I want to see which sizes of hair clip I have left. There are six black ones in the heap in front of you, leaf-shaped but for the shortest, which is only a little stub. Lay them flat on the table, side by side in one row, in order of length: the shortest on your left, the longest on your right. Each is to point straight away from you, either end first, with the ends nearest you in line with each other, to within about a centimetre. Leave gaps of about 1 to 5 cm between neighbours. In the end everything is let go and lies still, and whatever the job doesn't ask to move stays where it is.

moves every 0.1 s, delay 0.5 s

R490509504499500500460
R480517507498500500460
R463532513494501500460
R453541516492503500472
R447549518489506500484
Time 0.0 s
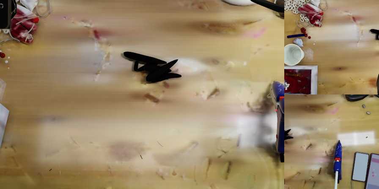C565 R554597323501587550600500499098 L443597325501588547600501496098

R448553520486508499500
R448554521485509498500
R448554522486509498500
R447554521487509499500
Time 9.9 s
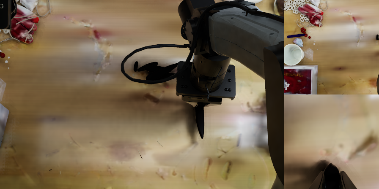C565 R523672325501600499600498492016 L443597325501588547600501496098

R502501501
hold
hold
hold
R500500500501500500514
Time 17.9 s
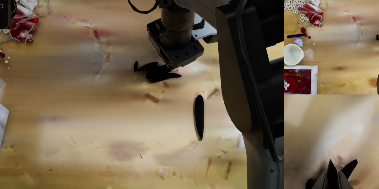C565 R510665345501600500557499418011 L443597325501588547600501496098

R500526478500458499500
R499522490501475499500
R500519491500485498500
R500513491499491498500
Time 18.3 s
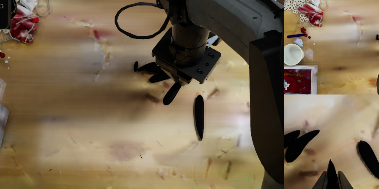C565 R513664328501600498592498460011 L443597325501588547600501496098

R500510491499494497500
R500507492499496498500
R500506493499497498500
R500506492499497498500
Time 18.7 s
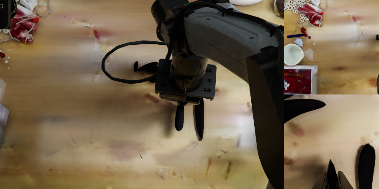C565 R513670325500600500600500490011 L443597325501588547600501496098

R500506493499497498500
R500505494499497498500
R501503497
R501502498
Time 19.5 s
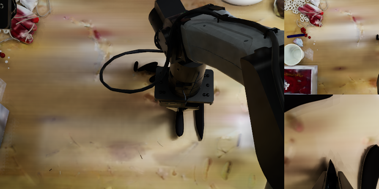C565 R513673323502600499600498495011 L443597325501588547600501496098

R500500500500500500514
R500500500500500500514
R500500500500500500509
hold
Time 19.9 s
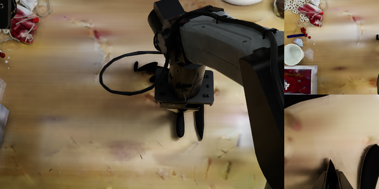C565 R513673323502600499600498495011 L443597325501588547600501496098

hold
hold
R499489504504500502500
R497477508509500503500
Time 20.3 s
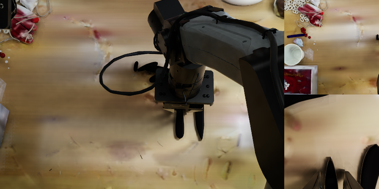C565 R514673323502600499600497495024 L443597325501588547600501496098

R494464511508488503500
R490452515508476502500
R484460525506460501500
R478471535507448502500
R478483535506440501500
R480494529502437498500
R481495527501435497500
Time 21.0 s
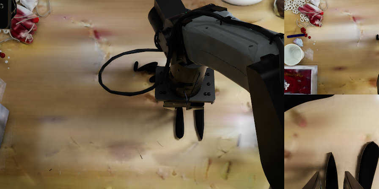C565 R513668323502600501600498504024 L443597325501588547600501496098

R479493529502434498500
R477494532503433499500
R475496534502433499500
R480504527502449499500
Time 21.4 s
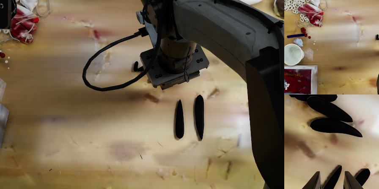C565 R507663332499600506584498554024 L443597325501588547600501496098

R485510519501465500500
R492505510501481501500
R493498510502490502500
R494492509503495503500
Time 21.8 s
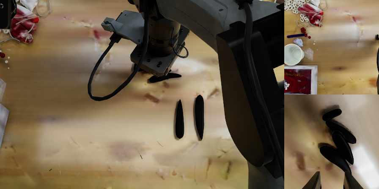C565 R501663342498600505535496594024 L443597325501588547600501496098

R494491509503497503500
R494492508503499503500
R494492508502499503500
R496493506
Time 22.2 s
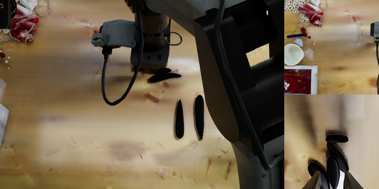C565 R499668344499600503507497600024 L443597325501588547600501496098

R497495503
hold
hold
hold
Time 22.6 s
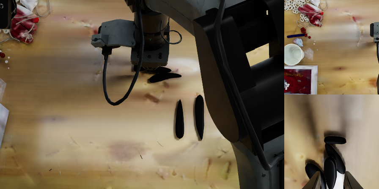C565 R499667345498600505505495600024 L443597325501588547600501496098

hold
hold
hold
hold
hold
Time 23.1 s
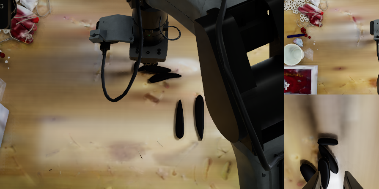C565 R498666347497600506504494600024 L443597325501588547600501496098

hold
R501504498499501499500
R502509495497502498500
R503513494496502497500
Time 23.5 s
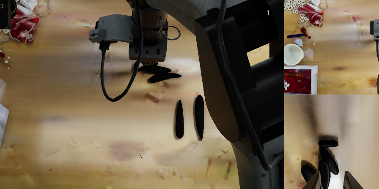C565 R497666346496600506504495600025 L443597325501588547600501496098

R504517494495502497500
R503518494495502497500
R503517494495502497500
R503512495496502497500
R502508497498501498500
R501503499
R501502500
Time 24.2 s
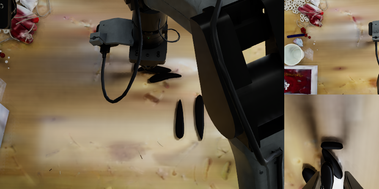C565 R498670345498600502504498600025 L443597325501588547600501496098

R501502500
R501502500
R501502500
R501502500
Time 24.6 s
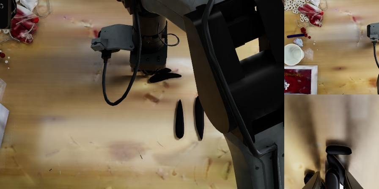C565 R498672344499600499505501600025 L443597325501588547600501496098

R501502500
R501502500
hold
R501501500500500499485
R501500499500500499485
R500500500500500500492
hold
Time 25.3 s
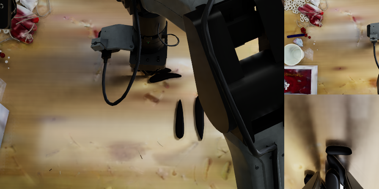C565 R498672344499600499505501600025 L443597325501588547600501496098

hold
hold
R500500500500500500505
hold
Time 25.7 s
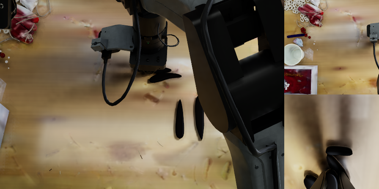C565 R498673344499600498506502600014 L443597325501588547600501496098

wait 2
R499488502503500501500
R497476506506500503500
R497463497506513503500
R497449488505525503500
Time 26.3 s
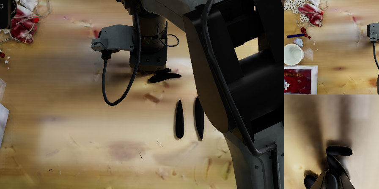C565 R498673344499600498506502600014 L443597325501588547600501496098

R494453478505542502500
R492468472505553502500
R494486465501560501500
R497496462499564501500
R496496465500567501500
R495493466501568502500
R494500468502568502500
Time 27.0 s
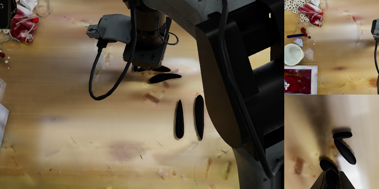C565 R496661339498600502536499593014 L443597325501588547600501496098

R494508469501568502500
R497517477500552502500
R499520485500537502500
R500515493501522502500
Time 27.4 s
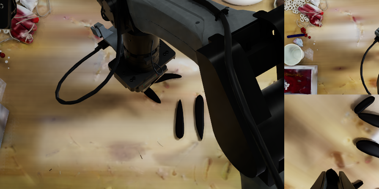C565 R495663327502600498583499556014 L443597325501588547600501496098

R501511493500512501500
R501507494499506501500
R501505493499503501500
R501503494
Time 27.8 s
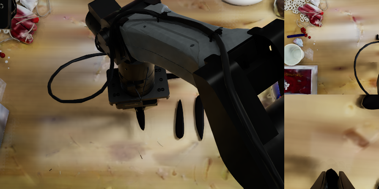C565 R493669321502600499600498505014 L443597325501588547600501496098

R501503493
R501502494
R501502494
R500501495
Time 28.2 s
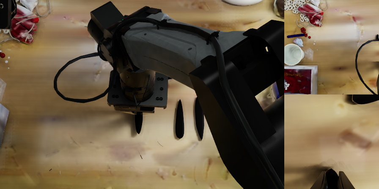C565 R493671321501600501600499495014 L443597325501588547600501496098

R499499497
R499498499
R499498500
R499498500
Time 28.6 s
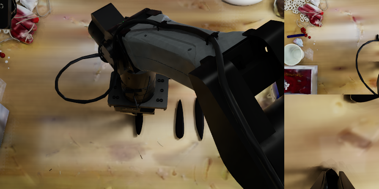C565 R494672320502600500600498494014 L443597325501588547600501496098

R499498500
R499498500
R499498500
R500498500
R500498501
R500498502
R500498502
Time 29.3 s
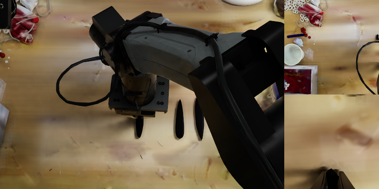C565 R494673319501600499600499494014 L443597325501588547600501496098

R500498502
R500498502
R500499502
hold
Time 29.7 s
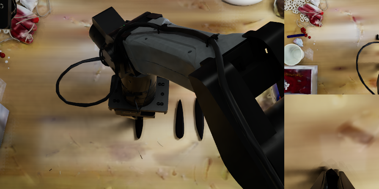C565 R493673319500600499600499494014 L443597325501588547600501496098

hold
R500499501500500500514
R500499501500500500513
R499499501500500500508
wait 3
R497488504503500503500
R495477508507500505500
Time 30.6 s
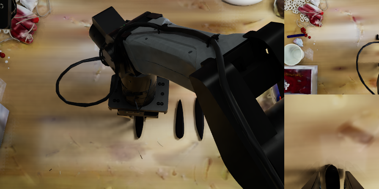C565 R493673319500600499600499494025 L443597325501588547600501496098

R499466516506510505500
R505462522503521503500
R507477532501537502500
R509492540500549502500
R510505541497557501500
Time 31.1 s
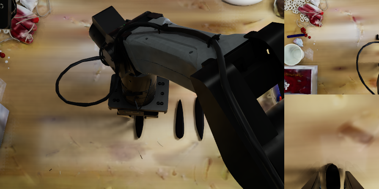C565 R493670320499600502600501494025 L443597325501588547600501496098

R512516538493560500500
R513521539493560500500
R513521543495559500500
R512525532496544500500
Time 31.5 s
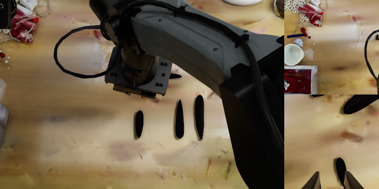C565 R492658329494599509594508468025 L443597325501588547600501496098

R511530519496529499500
R510526507496516498500
R507520505497509498500
R507515503497505498500
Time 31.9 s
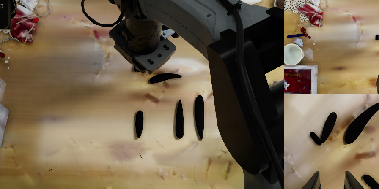C565 R494660344496600507561508422025 L443597325501588547600501496098

R507514503498504498500
R507514503498503497500
R507515503498503497500
R507513502498502497500
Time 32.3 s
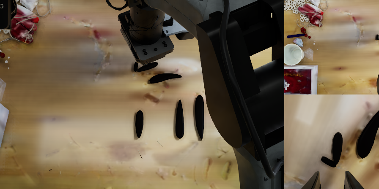C565 R495664347497600506543507410026 L443597325501588547600501496098

R505507502
R503502502
R502500502
hold
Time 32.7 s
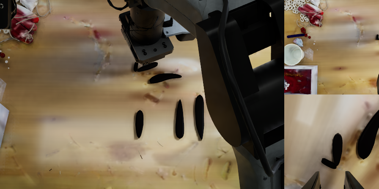C565 R496665347497600505541505409026 L443597325501588547600501496098

hold
hold
hold
hold
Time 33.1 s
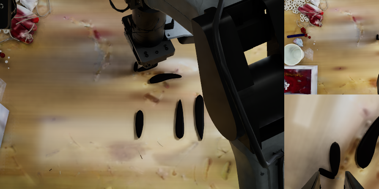C565 R497667348499600504540504408026 L443597325501588547600501496098

R500504501
R500508501499500500500
R501512499497500499500
R501515497496500499500
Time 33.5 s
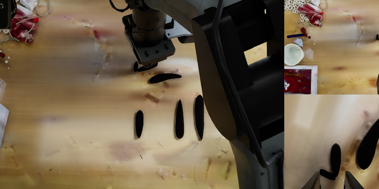C565 R497667348500600504540504408026 L443597325501588547600501496098

R501514496496500499500
R501512495496500499500
R500507497
R500504498
hold
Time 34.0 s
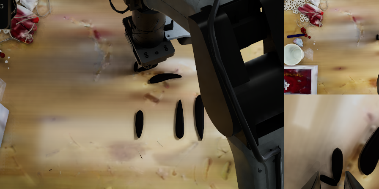C565 R497671348500600502539502408026 L443597325501588547600501496098

R500500498
R500500498
R499500498
R499500498
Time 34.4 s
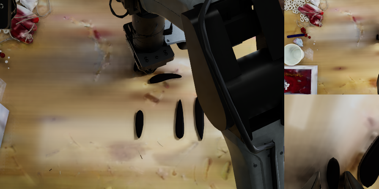C565 R497674348502600499539499408026 L443597325501588547600501496098

R499500498
R499500498
R499500498
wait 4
R499500499500500500483
R500500499500500500483
R500500499500500500491
hold
hold
hold
R500500499500500500506
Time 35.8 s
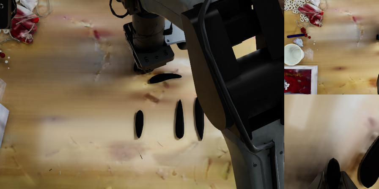C565 R497674348501600499539499408012 L443597325501588547600501496098

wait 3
R499488502503500502500
R497476505506500503500
R494461491505490503500
R491449477505479502500
R484459460503462501500
R474476449502448500500
R472493441500439499500
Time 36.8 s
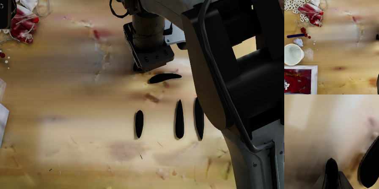C565 R497674348501600500539499408011 L443597325501588547600501496098

R474499441499436498500
R475504447500438499500
R475509452501441501500
R483517468501457501500
